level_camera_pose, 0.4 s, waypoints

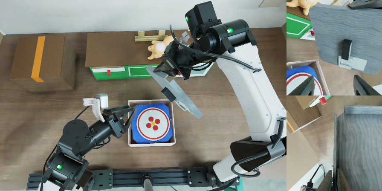R 49 485 269, -68 73 3, 65 62 -45, 3. L -43 535 151, 74 22 64, 54 -77 -35, 43. Camera 791, 0 94 35, 100 0 0
R512621317432573503565562455003 L489634288574522564554423465043

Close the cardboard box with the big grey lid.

R502619317419558492552564443000 L489634288574522564554423465044
